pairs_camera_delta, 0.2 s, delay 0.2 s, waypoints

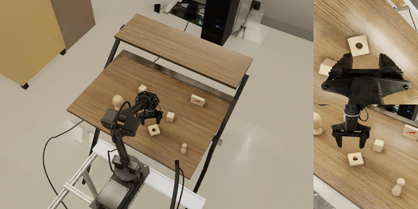R -27 68 1227, -4 57 82, -99 8 -10, 50. Camera 1102, 0 -58 -81

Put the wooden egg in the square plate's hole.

position x=-33 y=-32 z=-2 rotation rx=-0.5 ry=+2.7 rz=+2.8 grip=+1
